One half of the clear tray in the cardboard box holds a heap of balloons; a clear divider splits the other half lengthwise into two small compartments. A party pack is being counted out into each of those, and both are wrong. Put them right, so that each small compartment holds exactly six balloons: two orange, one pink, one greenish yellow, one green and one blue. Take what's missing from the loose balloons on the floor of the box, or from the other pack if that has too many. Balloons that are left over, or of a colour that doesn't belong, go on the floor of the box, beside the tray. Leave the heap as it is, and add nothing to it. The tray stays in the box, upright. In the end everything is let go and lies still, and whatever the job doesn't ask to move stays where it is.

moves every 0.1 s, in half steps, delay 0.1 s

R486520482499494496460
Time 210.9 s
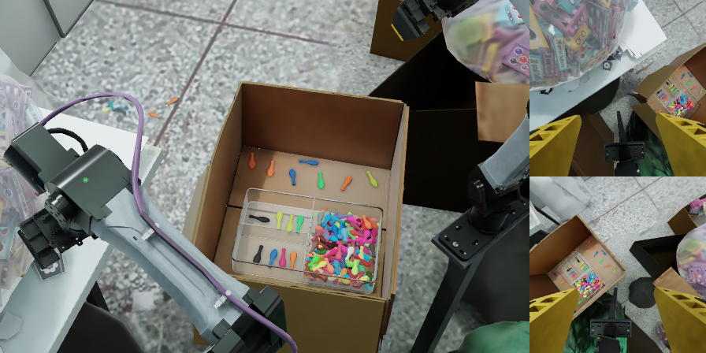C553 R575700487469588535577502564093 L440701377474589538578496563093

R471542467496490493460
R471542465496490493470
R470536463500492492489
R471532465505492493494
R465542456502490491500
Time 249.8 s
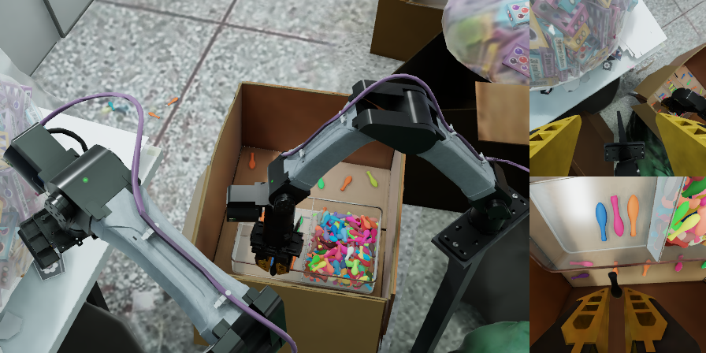C553 R510797412494598479597500475014 L440701377474589538578496563093

R534530453506482487490
R532528463506486487490
R526538475506486487490
R514534489504486491490
R507534493505486493490
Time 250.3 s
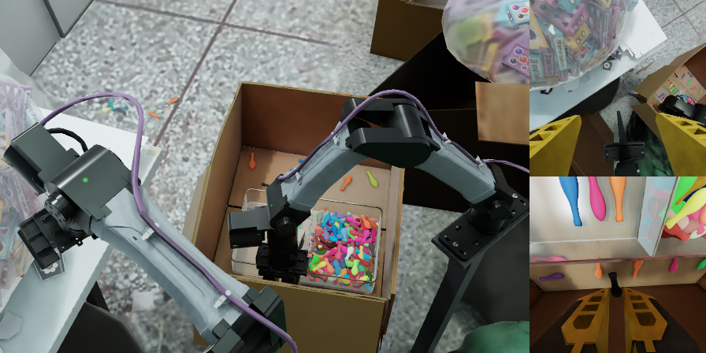C553 R514804405502598479598494482014 L440701377474589538578496563093

R509532494503486493490
R507524493503486495490
R505510493504488497490
R502506491502490500490
R502504491502490500490
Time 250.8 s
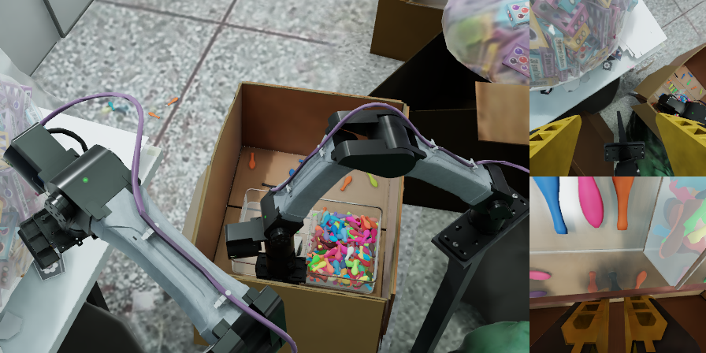C553 R515811405507598480599490486014 L440701377474589538578496563093

R502508491502490498490
R504510491502490498490
R506510491502490498490
R508506490502490498490
R506502491502490498490
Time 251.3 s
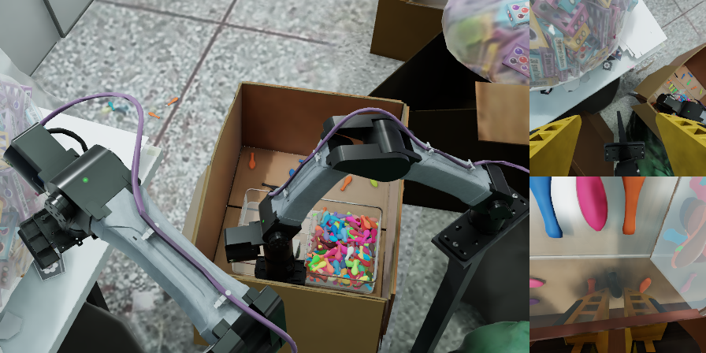C553 R515815405508598480599489489014 L440701377474589538578496563093

R504496489502492498490
R502492489502492500490
R506492491502494498490
R508492490502494498490
R508492490502494498490
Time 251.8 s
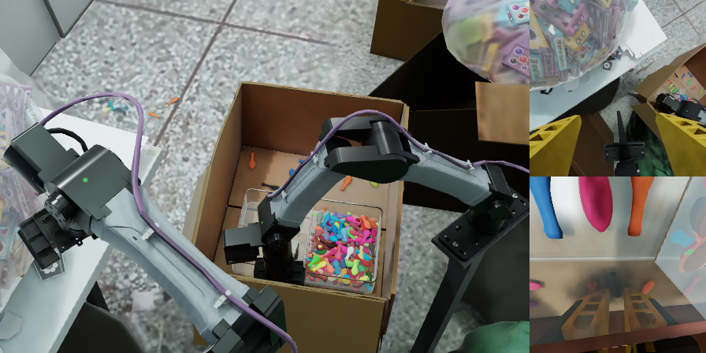C553 R515816405508598480599490490014 L440701377474589538578496563093

R509492492502494498490
R507492496
R506492501
R505492503
R503494504
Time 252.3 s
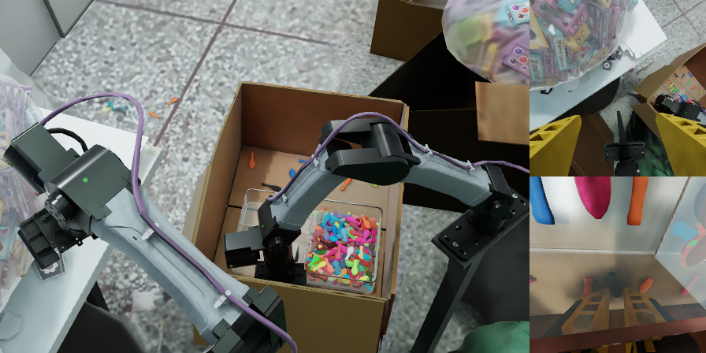C553 R516816403509598480599489493014 L440701377474589538578496563093

R500494502
R498494502
R496494501
R496494501
R494494501
R496494499
R496494499
R496494499
R496494499
R496494499
R496494499
R496494501
R496496501
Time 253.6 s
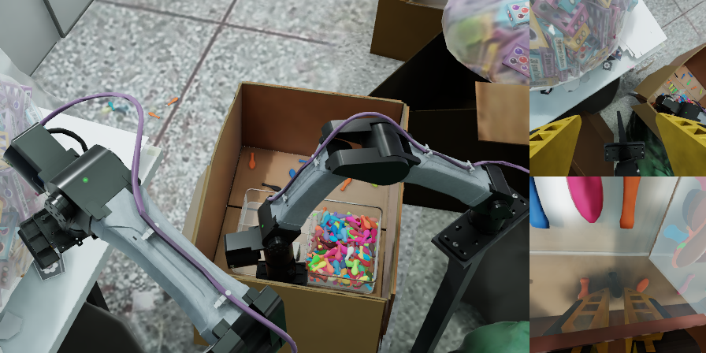C553 R516815404510598481599488493014 L440701377474589538578496563093

hold
hold
hold
R500502500500500500514
R500502500500500500510
R491470504499508504507
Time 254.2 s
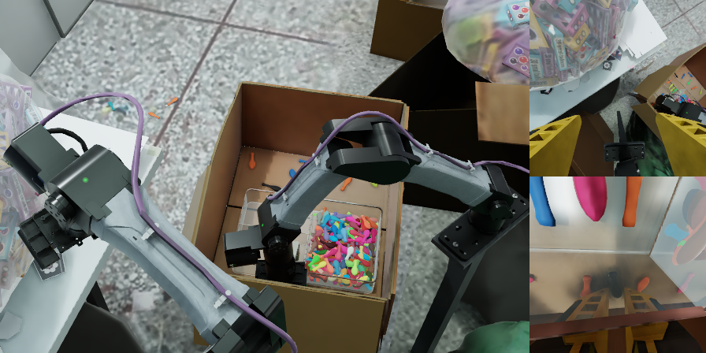C553 R516815404510598481599489493020 L440701377474589538578496563093

R481438508496514509500
R467450507494516513512
R464480505494518509513
R473518507494518503507
R473534505494518501500
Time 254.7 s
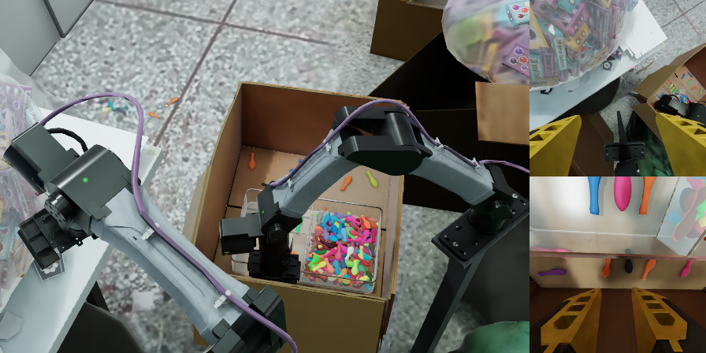C553 R510805403501598480599497489035 L440701377474589538578496563093

R476540505494514501500
R488552502494512499500
R498556502494512499500
R500558500494512499500
R502558498494510499500
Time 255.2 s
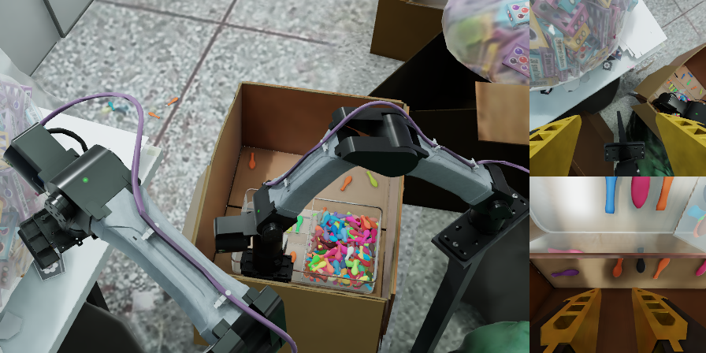C553 R505806404497598479599500484035 L440701377474589538578496563093

R506560499493510497500
R512562498493510497500
R514556497493508495500
R516550499493506495500
R518548499495506493500
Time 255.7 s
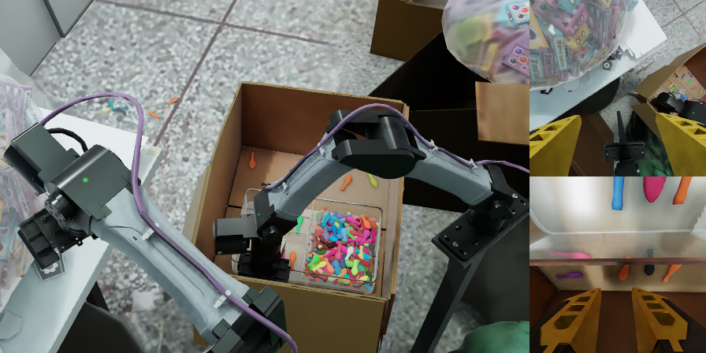C553 R503808403493598479598503482035 L440701377474589538578496563093

R520548498495506493500
R520548500495504493500
R520548500495504493500
R520542500495504493500
R513526502497504494500
